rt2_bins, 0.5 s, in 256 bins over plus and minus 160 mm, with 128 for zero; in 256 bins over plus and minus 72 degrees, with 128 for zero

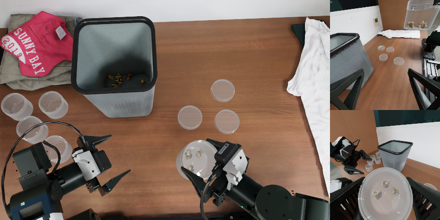R 143 -39 332, 66 71 -25, 71 -70 -9, 83. L 175 151 250, 48 -81 -33, -88 -46 -15, 95. Camera 26 37 922, 36 -1 -93, -4 -100 0

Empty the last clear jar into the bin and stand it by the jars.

0 128 129 127 128 128 129 142 107 58 161 124 125 95 0
